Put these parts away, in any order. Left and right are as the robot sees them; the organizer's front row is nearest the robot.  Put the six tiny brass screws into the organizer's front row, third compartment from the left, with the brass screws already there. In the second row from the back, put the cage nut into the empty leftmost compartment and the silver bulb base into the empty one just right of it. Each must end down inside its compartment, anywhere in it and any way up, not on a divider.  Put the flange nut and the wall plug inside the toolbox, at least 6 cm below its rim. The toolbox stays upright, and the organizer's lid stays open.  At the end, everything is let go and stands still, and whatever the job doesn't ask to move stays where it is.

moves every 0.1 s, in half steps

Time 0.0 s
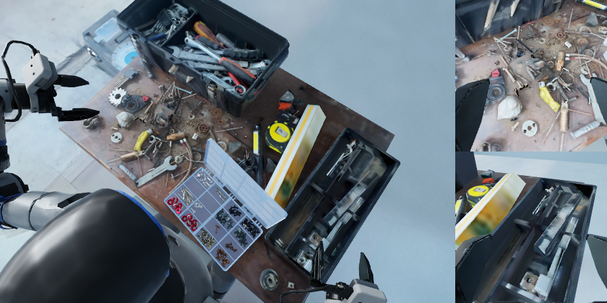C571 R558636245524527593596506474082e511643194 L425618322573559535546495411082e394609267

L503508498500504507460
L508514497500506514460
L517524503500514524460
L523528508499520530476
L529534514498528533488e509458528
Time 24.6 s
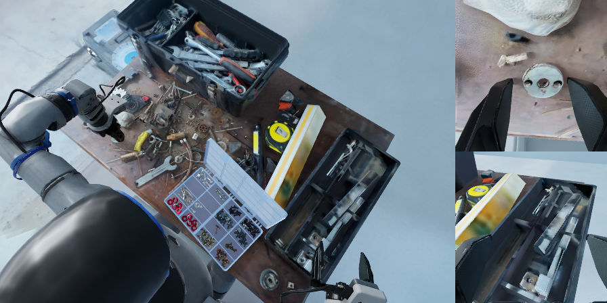C571 R558636245524527593596506474082e511643194 L416670320498600495589499455044e410599291

hold
hold
hold
L500500497500500500460
L500500497500500500460
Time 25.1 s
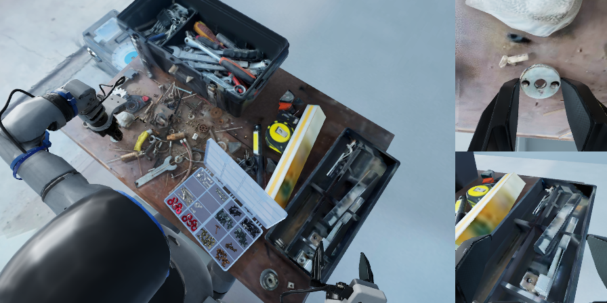C571 R558636245524527593596506474082e511643194 L416670320498600496589500455032e410599291

L502502499499500498469
L500502500500500500469
L498502501500500500469
hold
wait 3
L500480500502500499490
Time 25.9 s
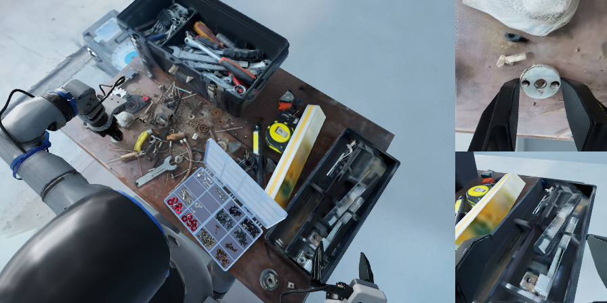C571 R558636245524527593596506474082e511643194 L416670320499600496590499456032e410598291

L502458499504500499490
L519432513511502492490
L537420528518504487490
L560420548525506480490
L576422559528508478490
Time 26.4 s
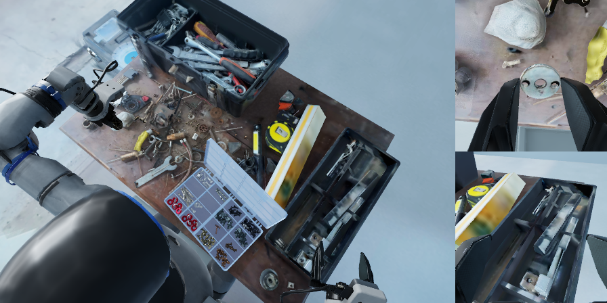C571 R558636245524527593596506474082e511643194 L422656326506600508588498453032e409594288

L577434558527508479490
L574442553523506481490
L565448547520506483490
L565450545520504483490
L564450546521504485490
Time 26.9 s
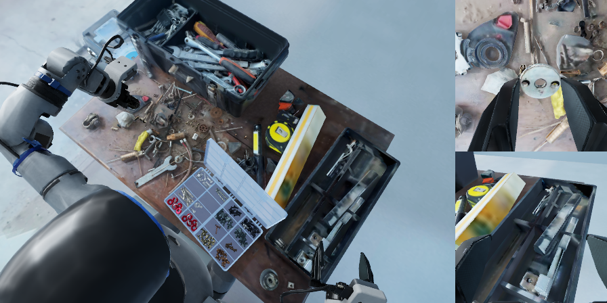C571 R558636245524527593596506474082e511643194 L437646337518595523586496448032e412596292

L564448543521504485490
L579438547523506481490
L588430553525504480490
L598424553527504479490
L595422553526502482490
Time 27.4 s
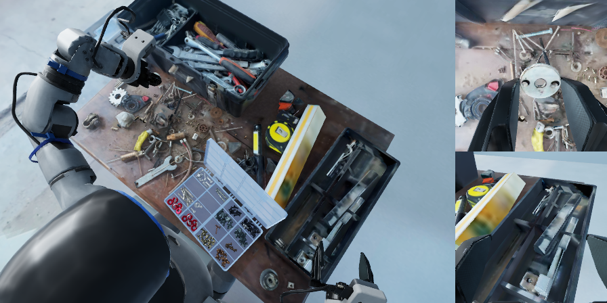C571 R558636245524527593596506474082e511643194 L453635347529588537583496445032e419598298

L596424547526502484490
L598426546524502486490
L586436540521502488490
L576444535518500490490
L568454528515500494490
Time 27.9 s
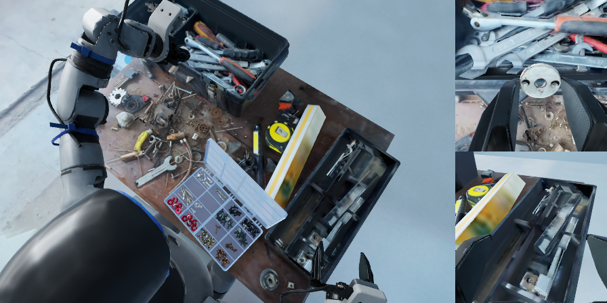C571 R558636245524527593596506474082e511643194 L474621357539577550582496443032e435595304

L574462519512500496490
L578468514510500498490
L580474510509502499490
L572494499502502503490
L564516487496500508490
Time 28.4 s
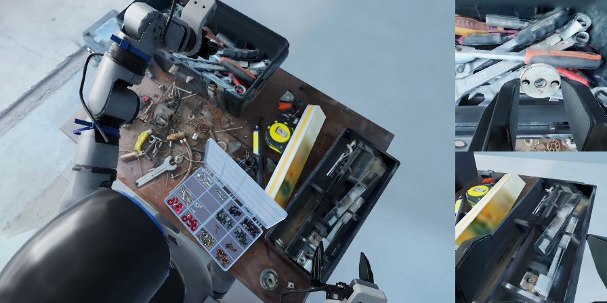C571 R558636245524527593596506474082e511643194 L491619358539576552582497442032e451591303

L561528479492502510490
L552536476492502510490
L533542482494500509490
L525542483496502508490
L527528483496504505490
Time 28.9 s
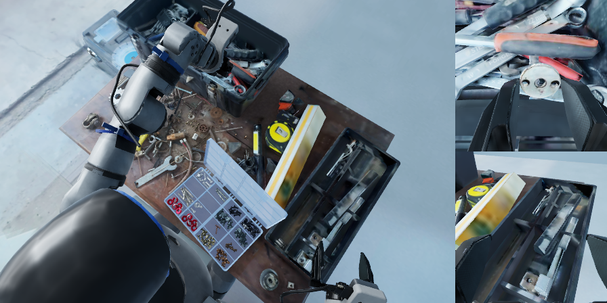C571 R558636245524527593596506474082e511643194 L499632354532583545582499443032e462593301

L529518485
L520514493
L514510500503504498490
L521500495501506494490
L519496496502506496490
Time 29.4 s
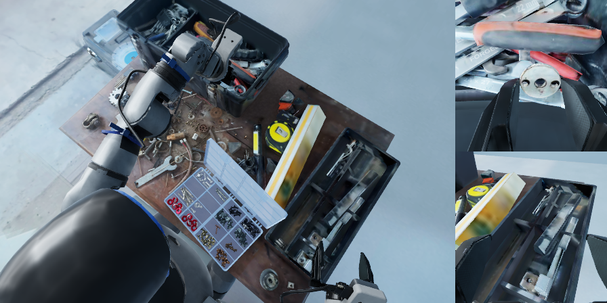C571 R558636245524527593596506474082e511643194 L501638353532585543582498443032e463597301

L515498497
L512496499504504499490
L513494498504504499490
L516492499503504498490
L516492499503504498490
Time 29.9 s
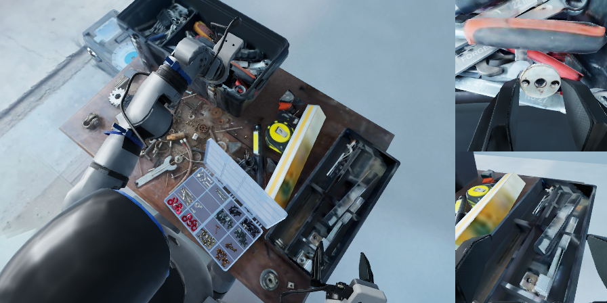C571 R558636245524527593596506474082e511643194 L502640352532585542582498443032e463598301

L512492496
L509492496
L511490495503506500490
L509490496
L508492497
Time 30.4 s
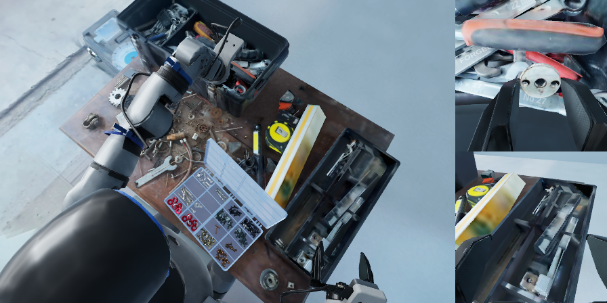C571 R558636245524527593596506474082e511643194 L502641352532585542582498442032e464598301

L509492496
L509490496
L509490496
L509492496
L509492496503504500514
L509492496503504500508
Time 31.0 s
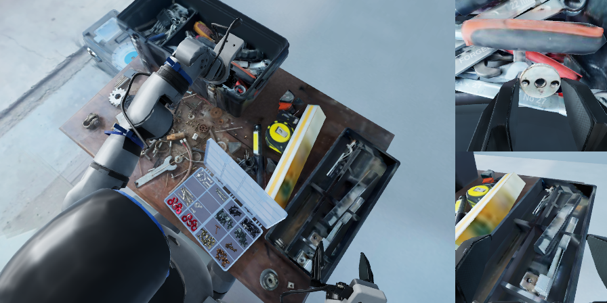C571 R558636245524527593596506474082e511643194 L502641352532585542581498442037e464598301

L509492496503504500506
L506492498
L504492499
L504492499
L503494500
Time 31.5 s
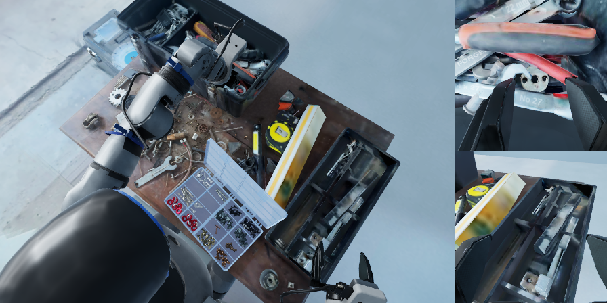C571 R558636245524527593596506474082e511643194 L503640352533584543580499441040e464598300

hold
hold
hold
hold
L500478500503500498485
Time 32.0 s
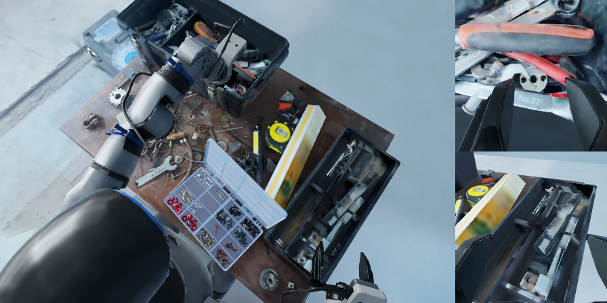C571 R558636245524527593596506474082e511643194 L503639352533584543581499441037e464598300

L499456498505500497485
L507430500512502489491
L517418503517504483500
L520422508524504476500
L520434508528504471500
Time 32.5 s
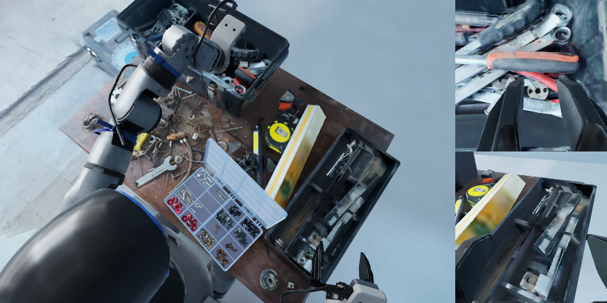C571 R558636245524527593596506474082e511643194 L503627354537577552581501441026e458596303

L516444501532504465500
L510446490534506464500
L489456466536506465500
L471464447538508466500
L478466452528506473500
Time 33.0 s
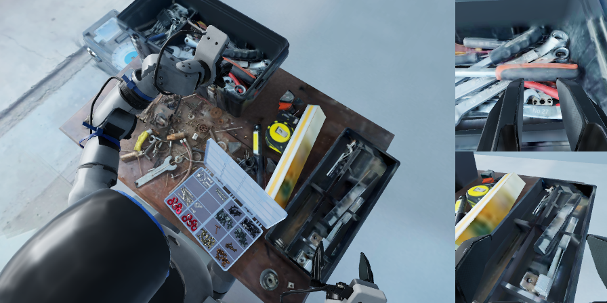C571 R558636245524527593596506474082e511643194 L499623351551553568579502439026e440612305

L478468452521506478500e454550486
L466486451516504484500e456552482
L445502446516502489500
L445500446515500490500
L451508447509498491500
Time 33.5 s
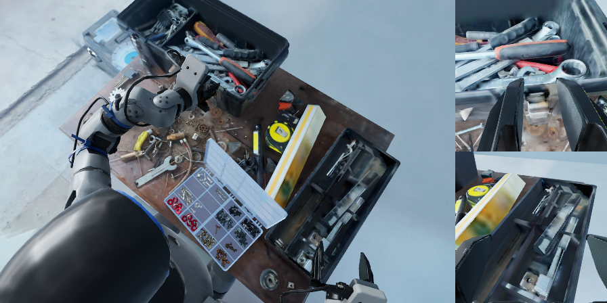C571 R558636245524527593596506474082e511643194 L492625340556544570577504436026e429622301

L452516448505498494500
L454526452502498499500
L455534456497496502500
L459540458493496505500
L461548461490494507500e470526465
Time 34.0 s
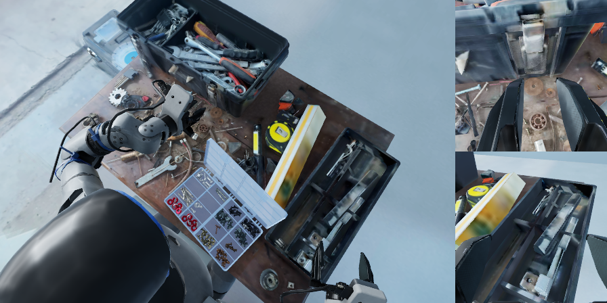C571 R558636245524527593596506474082e511643194 L483635328555547569577504436026e418627293

L463554465487494509500e476524466
L464560466485494513500
L465568471481492515500
L473570475480492514500
L478568476479494512500
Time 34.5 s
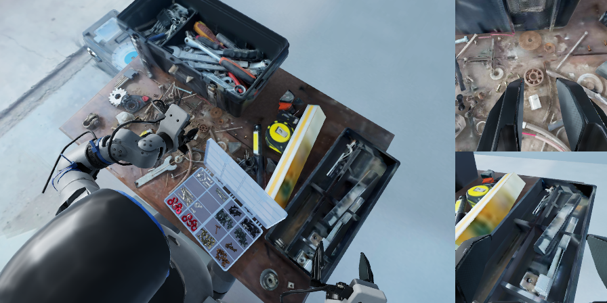C571 R558636245524527593596506474082e511643194 L477650320548561563579501438026e414633287

L478554486484494511500
L483546493487494509500
L488540496490494507500
L489538498490494507500
L487532499492496506500
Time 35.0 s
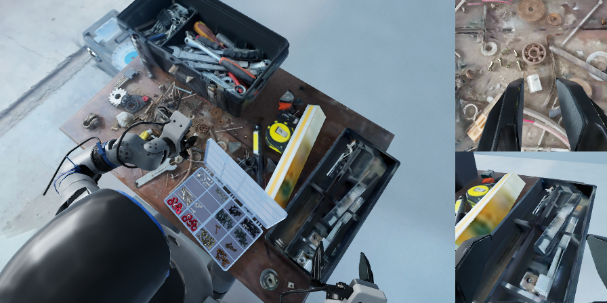C571 R558636245524527593596506474082e511643194 L476659318543569558580500441026e415635285

L487528499492496506500
L490522500493496505500
L492520499495496503500
L490518500495496503500
L490518500495496503500
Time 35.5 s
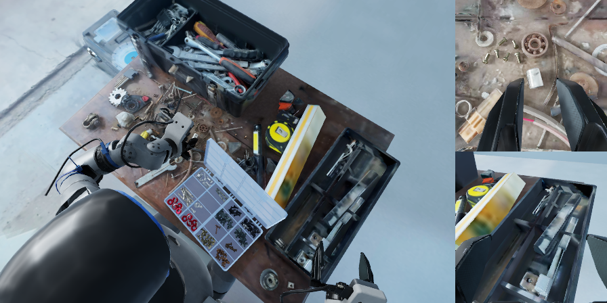C571 R558636245524527593596506474082e511643194 L476662318541572556581499442026e415636284

L489518498495496503500
L490514500
L490508500
L490506500
L490506500
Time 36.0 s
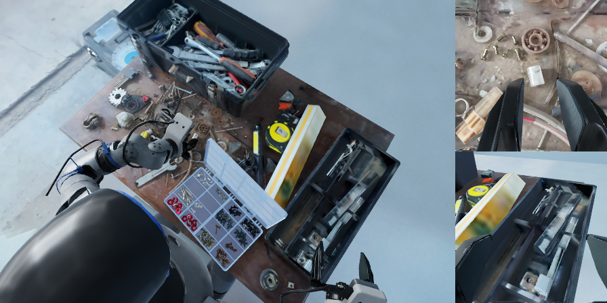C571 R558636245524527593596506474082e511643194 L476664318541573555581499442026e415636284

L492506499
L490506500
L493502500
L497500502
hold
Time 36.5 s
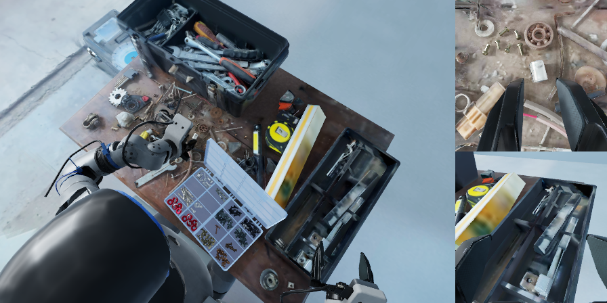C571 R558636245524527593596506474082e511643194 L475664318540573555582499443026e415636283

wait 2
L502500503
L506502505
L506504505
L506508505
L506510505
L508508504
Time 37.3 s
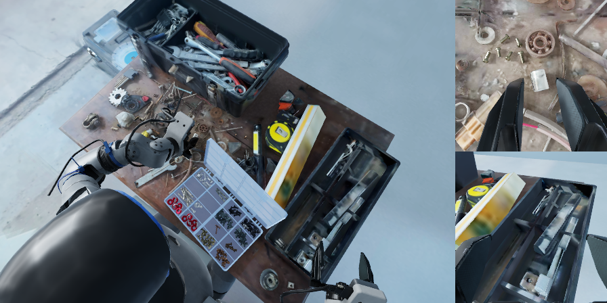C571 R558636245524527593596506474082e511643194 L476665320540573556582499443026e416637284

L504510499
L502512499
L500514497
L500518497
L500516497
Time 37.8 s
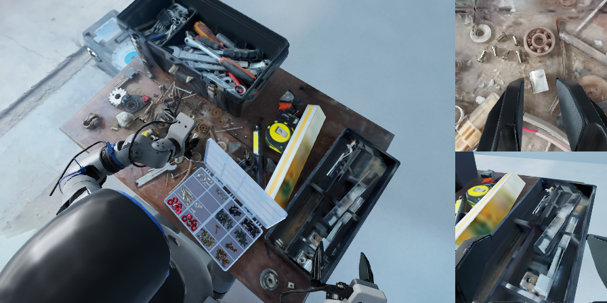C571 R558636245524527593596506474082e511643194 L476667320540573556582499443026e417638284

L499514498
L500512497
L500512497
L500510497
L499510496
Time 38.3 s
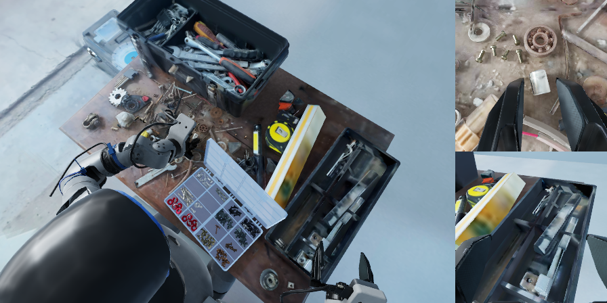C571 R558636245524527593596506474082e511643194 L476668320540572557582499443026e417638283

L500500500500500500500
hold
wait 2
L499504498500500500494
L500506500500500500494
L498508501
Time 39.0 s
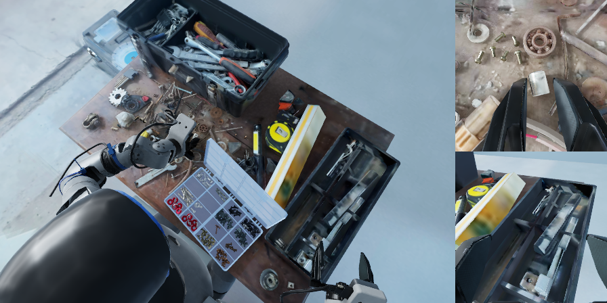C571 R558636245524527593596506474082e511643194 L476668320540572557582499443021e417638283

L497510500
L499508498
L500508497
L500508497
L502508496
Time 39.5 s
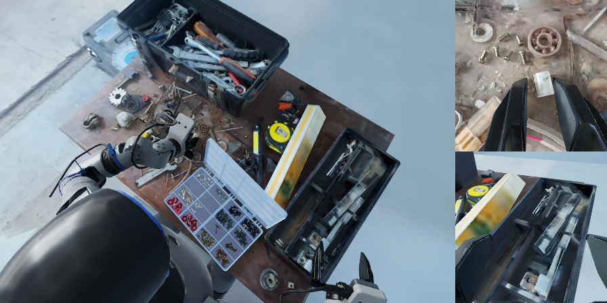C571 R558636245524527593596506474082e511643194 L476669321540571558583499444020e416638283

L501506494
L501506494
L499506496
L501506494
L499506496
L499506496
L499506496
L500500500500500500500
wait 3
L500500500500500500481
